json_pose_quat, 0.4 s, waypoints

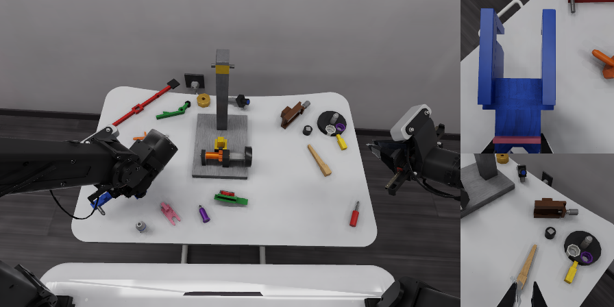R 304 -308 190, 63 56 -54, 70 -70 9, 9. L 291 230 77, 44 43 -79, 69 -72 0, 28. Camera 0 -1 700, 48 -2 -88, 1 -100 3
{"right": {"position": [0.304, -0.308, 0.190], "rotation": [0.145, -0.801, -0.356, -0.459], "gripper": 0.009}, "left": {"position": [0.291, 0.230, 0.077], "rotation": [0.123, -0.878, -0.351, -0.301], "gripper": 0.028}}

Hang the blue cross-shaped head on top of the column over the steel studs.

{"right": {"rotation": [0.146, -0.801, -0.356, -0.459]}, "left": {"position": [0.298, 0.219, 0.092], "rotation": [0.121, -0.888, -0.330, -0.297], "gripper": 0.000}}
